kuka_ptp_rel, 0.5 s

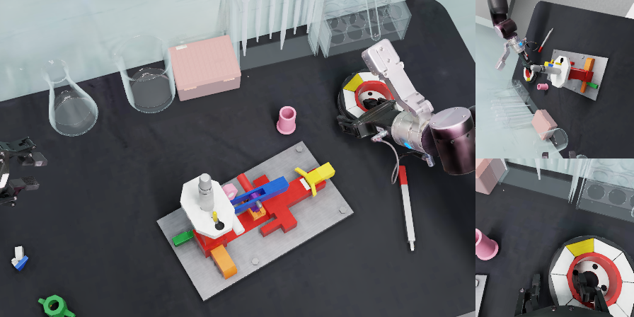R joints 59 44 -79 -62 75 23 0, 629 -252 30, 66 26 -70, 36 -93 -1, 50. L joints -97 66 92 -76 -19 -49 -58, 496 254 318, 25 -71 -66, -44 53 -73, 28. Camera 93 86 1089, 42 -10 -90, -23 -97 0

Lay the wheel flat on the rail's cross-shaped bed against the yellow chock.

R: PTP_REL {A1 0.15, A2 -2.17, A3 -0.30, A4 3.50, A5 -0.58, A6 -0.56, A7 1.28}
R: GRIP(8.0)
L: GRIP(27.4)
